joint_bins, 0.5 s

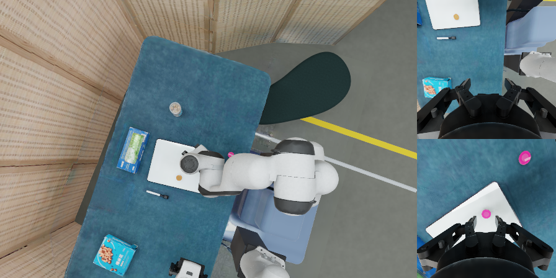R joints 13 12 1 -144 -1 157 87, 451 -142 60, 0 0 -100, -89 46 0, 48. L joints 0 -40 1 -154 0 112 45, 322 252 300, -3 -1 -100, -100 -1 3, 85. Camera 395 -194 1417, 2 -6 -100, -95 -32 0

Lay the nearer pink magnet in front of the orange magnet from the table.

124 107 125 93 123 140 126 143 128 128 128 128 128 128 128 255
